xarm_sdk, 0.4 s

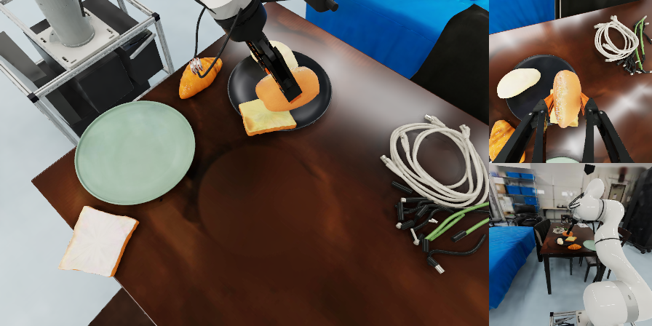R 846 114 90, 34 31 -89, 90 -39 20, 66. Camera 1087 -282 633, -31 33 -89, 74 68 0
arm.set_servo_cartesian([845.5, 113.8, 90.4, 167.1, -24.5, 72.0])
arm.set_gripper_position(396)

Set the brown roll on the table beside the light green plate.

arm.set_servo_cartesian([847.1, 6.5, 89.9, 170.6, -24.4, 39.7])
arm.set_gripper_position(155)
